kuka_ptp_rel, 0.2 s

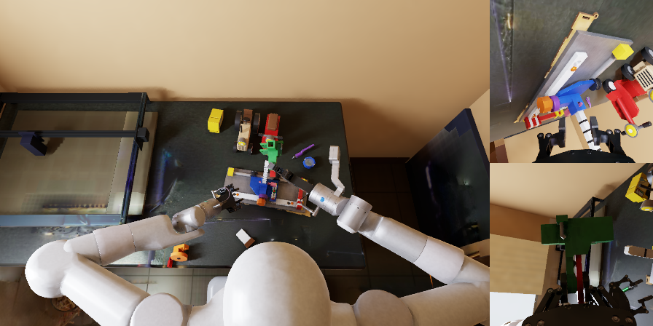R joints 59 72 -75 -130 145 -4 -5, 421 -32 325, 60 78 -16, 17 -32 -93, 18. L joints -75 59 106 -120 128 -27 -7, 410 82 110, 51 -52 -68, 85 39 35, 32. Camera 36 52 1191, 42 0 -91, 0 -100 0

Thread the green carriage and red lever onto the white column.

R: PTP_REL {A1 -7.38, A2 -2.86, A3 3.79, A4 0.23, A5 2.28, A6 -3.77, A7 2.95}
R: GRIP(0.0)
L: PTP_REL {A1 0.09, A2 0.01, A3 0.05, A4 0.25, A5 0.07, A6 0.20, A7 0.20}
L: GRIP(32.5)
